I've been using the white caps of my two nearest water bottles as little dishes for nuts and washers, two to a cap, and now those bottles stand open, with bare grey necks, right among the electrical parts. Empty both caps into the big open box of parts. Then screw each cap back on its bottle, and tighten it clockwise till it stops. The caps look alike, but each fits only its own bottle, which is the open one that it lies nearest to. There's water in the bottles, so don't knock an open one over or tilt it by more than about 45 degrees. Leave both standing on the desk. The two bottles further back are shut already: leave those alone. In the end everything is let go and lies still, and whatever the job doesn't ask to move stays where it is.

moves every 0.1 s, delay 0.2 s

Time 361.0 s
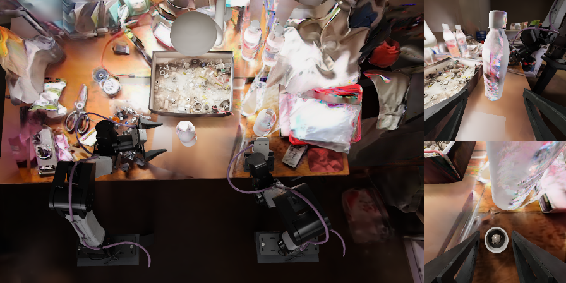C578 R539814311499566575600500502051 L458788316598511518518498402088

hold
hold
R500500499500500500460
R500500500500500500460
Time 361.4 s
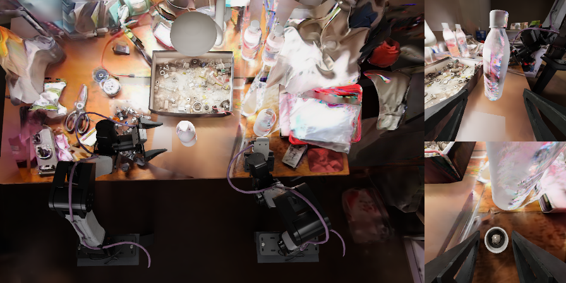C578 R539814311499566575600500502051 L458788316598511518518497402088

R500500500500500500466
R501500500500500500469
R500500500500500500469
R500500500500500500469
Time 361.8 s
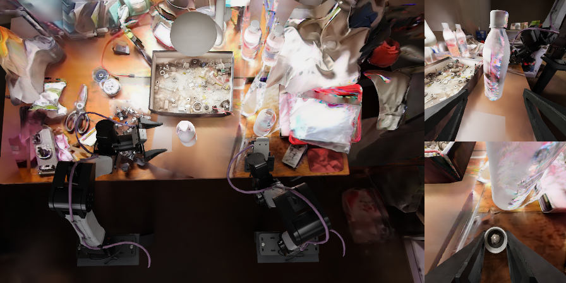C578 R539814311499566575600499502032 L458788316598511518519497402088

R502499492497500499490 L500495501503497500463
R504497485494500497490 L501490501505495500463
R505484478494500497490 L502482500508492500480
R506472474494501497490 L502476497508490499500
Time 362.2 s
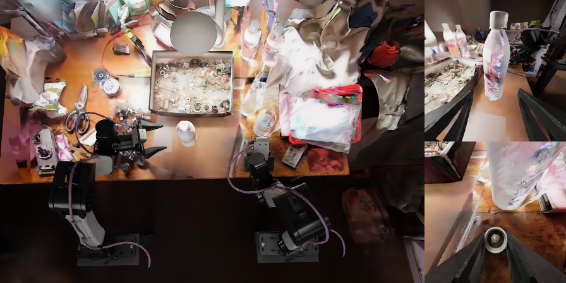C578 R540814311499567574600499502032 L458787316598511519519499402062

R496456481497499502490 L503470496510488498500
R488450488498498506490 L504465495511487497500
R475452506497496511490 L504461493512487495500
R464454519496493515490 L502459492512487494500
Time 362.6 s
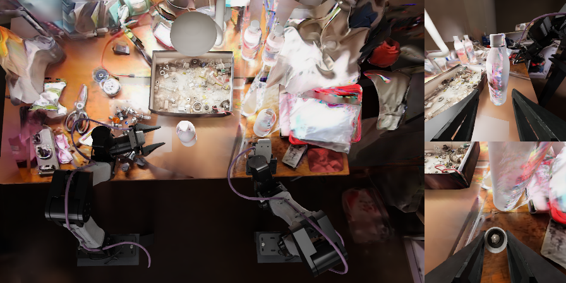C578 R539802307498566575600500503032 L458779315596508528527508404052

R458461524494491518490 L502457498512487492500
R456465524493490519490 L504455503511487491500
R456466524492488520490 L508457514510489490500
R457462526492488520490 L511460521508490490500
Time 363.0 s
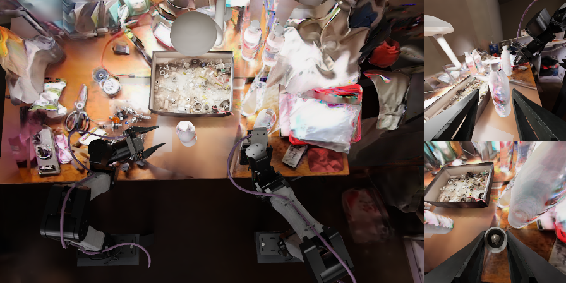C578 R529785315485563576599513509032 L459766313593499538537520409052

R462462524493489519490 L513466526506491491500
R466464519493490518490 L513471528504492491500
R470468515493490516490 L512480527502493492500
R479480507494492512490 L508493521499495494500
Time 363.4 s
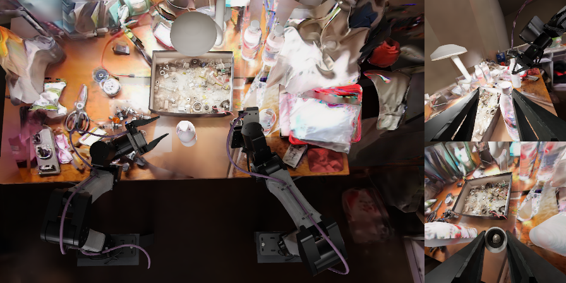C578 R517773326467561572594530517032 L463752317590487543545528415052

R480477507494492512490 L509495520498495494500
R479473508494491512490 L511492520499495493500
R476464514495491514490 L515487523500495492500
R481470510497493512490 L511492519499496494500
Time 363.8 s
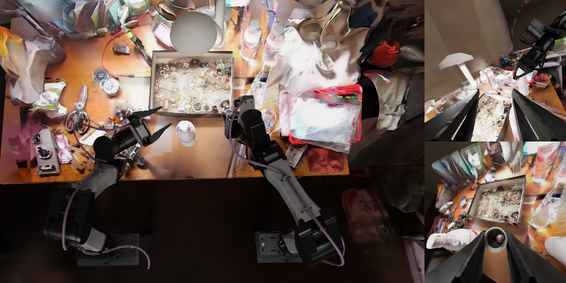C578 R511766331455560566588541522032 L466747323587481545549529417052

R482471507496492512490 L510492519499496493500
R482471506495490513490 L511492520499496493500
R479463511495489515490 L515489522499496492500
R483469507496491512490 L512494517499496493500
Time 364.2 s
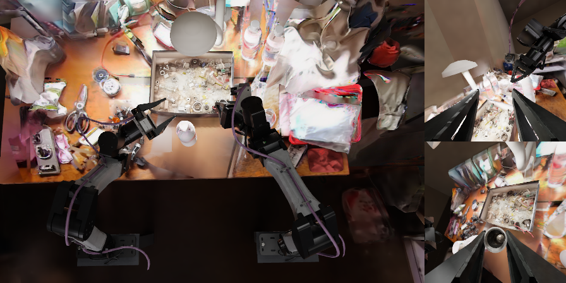C578 R505756336444555562581552527032 L470740328585475546552529420052

R481460506496488514490 L514489519499496491500
R479453507494485516490 L518485523499496489500
R478441509494482520490 L524477526500496487500
R479437506494481521490 L526473525501496485500
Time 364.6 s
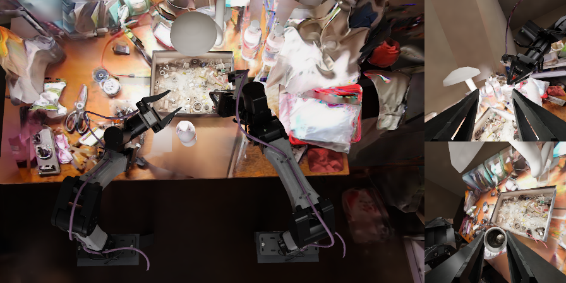C578 R500746341434549557573560532032 L474735332583469546555529421052

R483440498492478521490 L525474523500496484500
R485444494491477520490 L525478522499496484500
R491454493491478517490 L525484520497497485500
R495464492491480515490 L524488517497498485500
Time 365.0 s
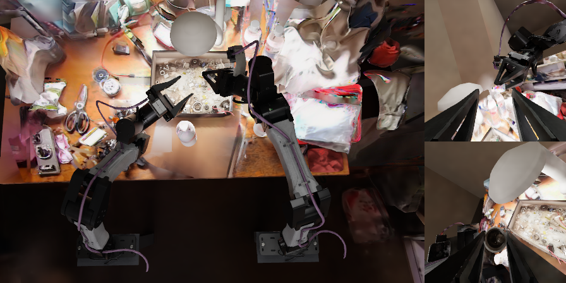C578 R495726348418535546555572542032 L483723338578457545559527423052

R497480489491485510490 L516498514496498489500
R497491487492489507490 L508506512495498493500
R498498487493492504490 L502512510495498496500
R498497489496494503490 L501512509495499497500
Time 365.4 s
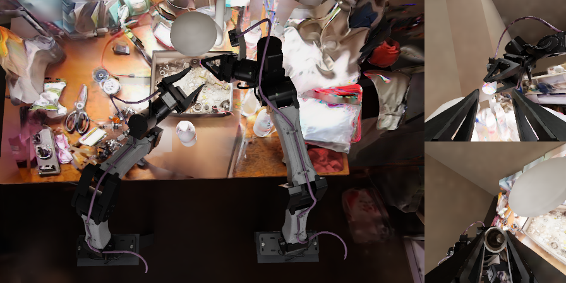C578 R494715350409525533539580546032 L490716340573448544561522424052

R499497492497496502490 L502512508496499497500
R499497494497497502490 L502512508496499497500
R500498495498497501490 L502511507496499498500
R500497497 L501507504
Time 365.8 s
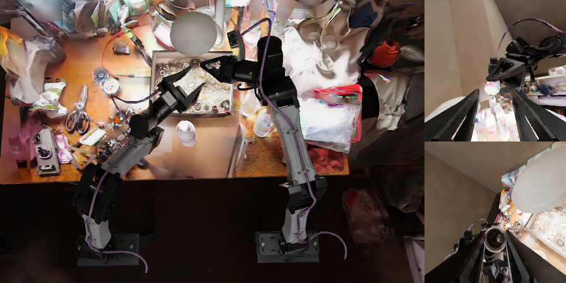C578 R494715348407524529535582545032 L490717341572447546563519424052

R500498499
R501500500 L501499498
L502500498
R500502501 L502500498
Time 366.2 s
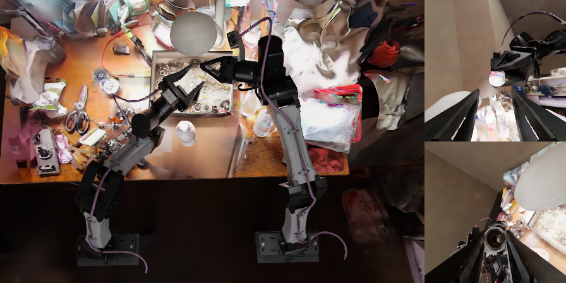C578 R493714347406523526533583544032 L489719343570447548564516425052

R500502501
hold
hold
hold
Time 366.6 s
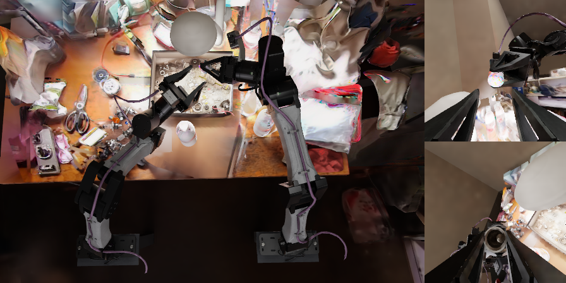C578 R494714347406524526533583544032 L490719343570447548563516424052

hold
hold
hold
L502496502
L505493504
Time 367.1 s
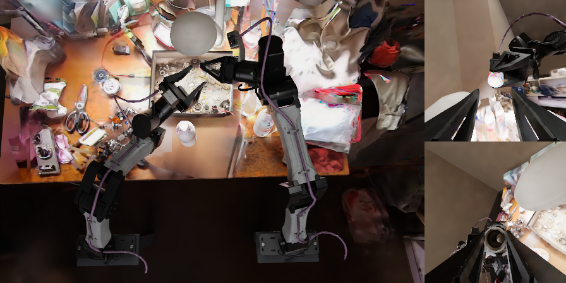C578 R494714347406524526533583545032 L490719343570447548563516424052

L510487506
L513485508
L515491510
L515498513497499502500
L510506513496499502500
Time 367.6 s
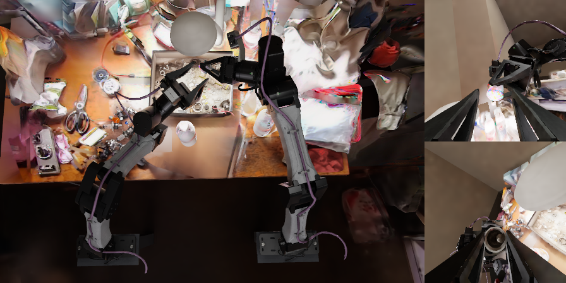C578 R494714347406524526533583545032 L492712343570444545563517424052

L506510511496498503500
L503510509496498502500
L502507507497498502500
L502506506498499502500
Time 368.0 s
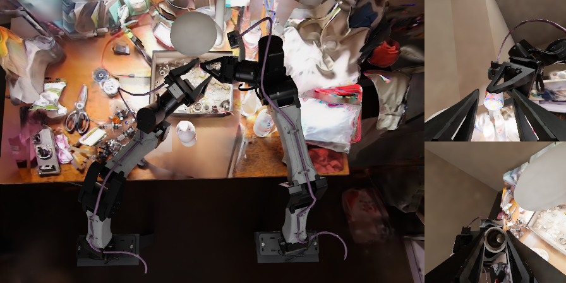C578 R494714347406524526534583545032 L495711344570445545563517424052

L502506505
L502505504
L501503503
L501501502
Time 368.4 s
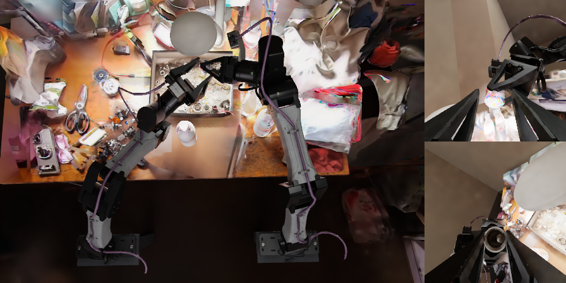C578 R494714347406524526534583544032 L495712345570446547563516424052

hold
hold
hold
hold
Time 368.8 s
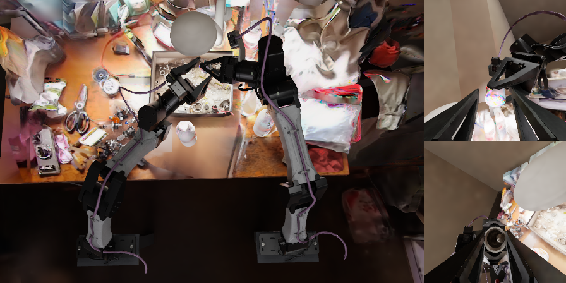C578 R494715347407524526534583544032 L495713346571447547563516424052

hold
L500501500
L500502501
L501502501
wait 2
L499497498
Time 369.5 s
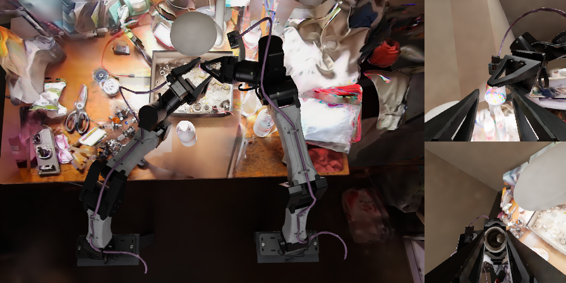C578 R494715347407524526534583544032 L496714346571448548563516424052

L499497498501500499460
L499497498501500499460
L499497499501500499466
L499497499501500499469
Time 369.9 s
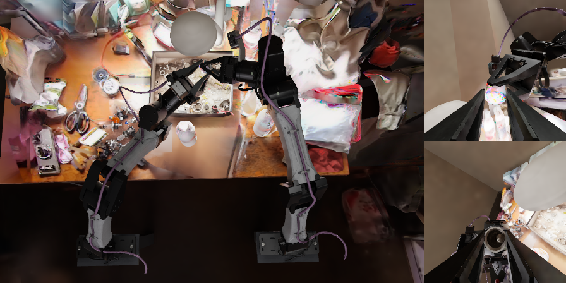C578 R494715347407524526534583544032 L496714346571448548563516424033

L499497499501500499469
L499497499501500499469
R500499500500500500529 L499498499
R500500500500500500528 L499497499
R500500500500500500525 L499498499
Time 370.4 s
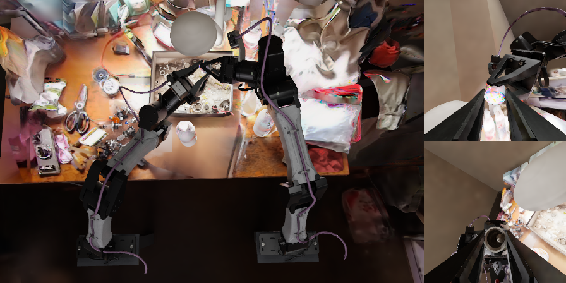C578 R494715347407524526534583544033 L496714346571448548563516424032

hold
hold
L500502501
L501502501
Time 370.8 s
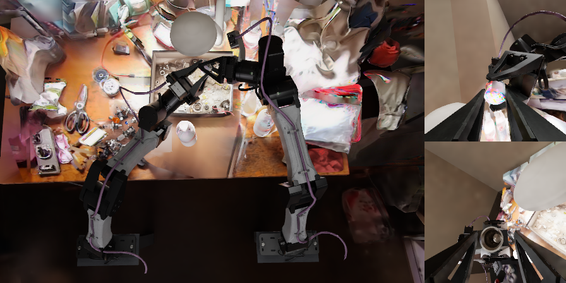C578 R494715347407524526534583544059 L495713346570446547563517424032

R504499499
R507498498
R513496496499499500500 L495507498498499500490
R519493495 L489513495
R523491493 L479523491496496500490
R523487491 L471527487496494500490
R519485489503497501500 L466517484497493499490
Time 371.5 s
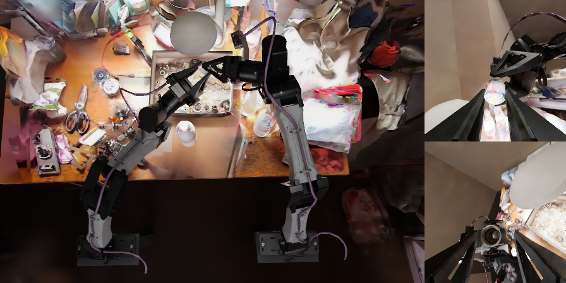C578 R497716348407525527535584542059 L495717346570448548563516424032

R519486489505497501530 L459504486500490497490
R521486488507497501530 L456497487502488495490
R521487488507498501516 L458498489502488495490
R522490486508498501500 L465506500500488497490
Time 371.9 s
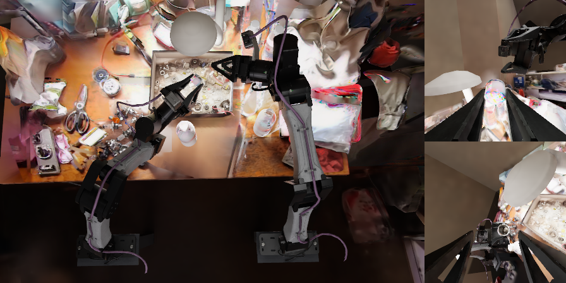C578 R504717349407526527535584542088 L486732344567456559569509428032

R521489484510498501500 L470511510498488498490
R520486483513498501500 L473515518498487499490
R516481485514498501500 L479517516497489500490
R515481485514498501500 L481529520495489501490
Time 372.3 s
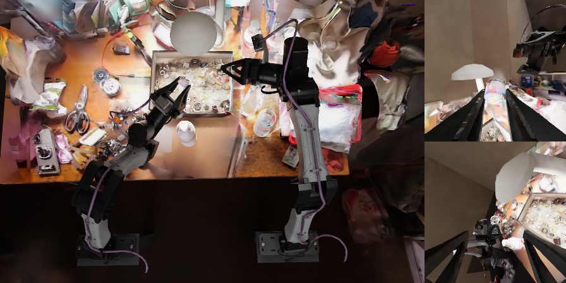C578 R511722348408527528537584541089 L479735345560456566576506435032

R515483484515497501500 L483533522494489502490
R518488482514498500500 L481536525494489502490
R515486484513498500500 L483527521496490501490
R515486483514498500500 L481525521496490501490
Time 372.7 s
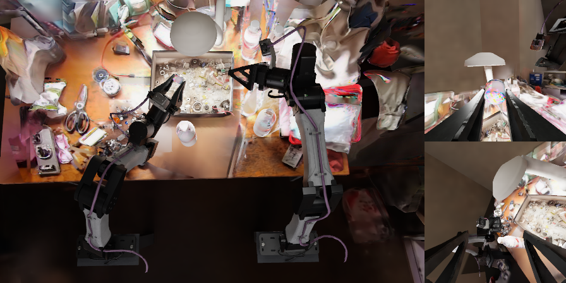C578 R517725346408526530538581546089 L474746352553462576583502444032

R515487482515498500500 L480524520497489501490
R517491479514498500500 L478528523496488502490
R518491481515498500500 L478535523494488503490
R517490482516498500500 L479538521493489503490
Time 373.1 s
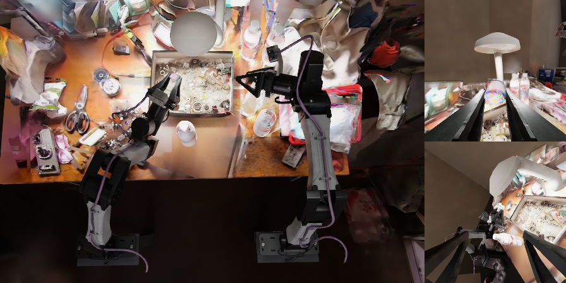C578 R522728343409525533539578549089 L469756359545467583588500452032

R515491483516498500500 L480539520492490504490
R511488485514498500500 L485530515493492503490
R511489487515498500500 L490532514491494505490
R511491488516498499500 L494536513488496506490
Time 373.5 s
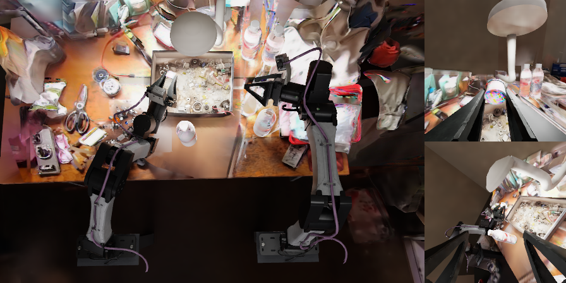C578 R527732341410524535541574553089 L465766364539473588592499460032

R514495487516499499500 L496543514485497507490
R510490489514499499500 L496537510487498506490
R512492491516499499500 L497541510484499507490
R514495493518499498500 L498543511481499507490
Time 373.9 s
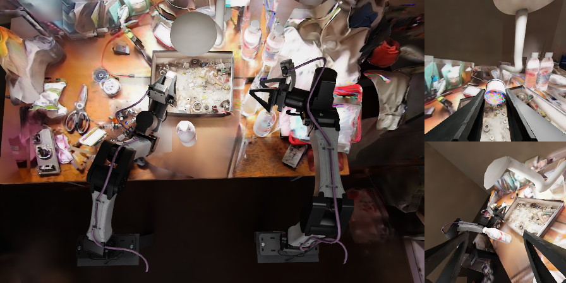C578 R531736339410523538542570558089 L464776368536484592593499463032

R513496492516499498500 L498537510483499506490
R516501493517499497500 L498540509479499506490
R516503493519499497500 L498543507475499505490
R519509491520499496500 L498544506471499504490
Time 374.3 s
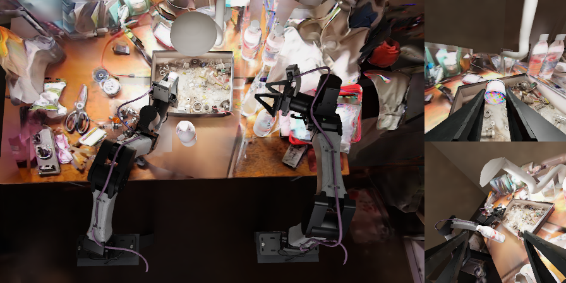C578 R536741339412522541545564562089 L465786371536500593593499464032

R521511490521500496500 L497541503469498502490
R520509489522500495500 L495536499469497501490
R519509488523500494500 L494530496469496499490
R518507486524500493500 L493520494470494497490
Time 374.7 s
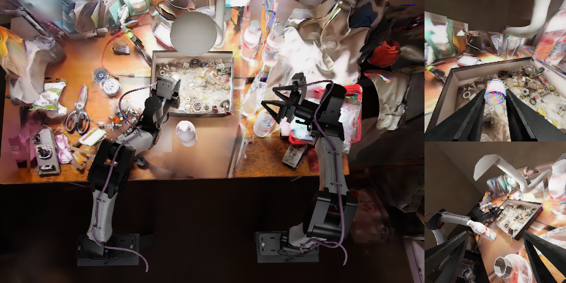C578 R543751338413520546549556567089 L466798373534526590594494466032

R518506485524500493500 L493511494471493496490
R518506482524500493500 L492502492472491495490
R517506481524499492500 L492497490473489494490
R515507479523499492500 L491494488473487493490
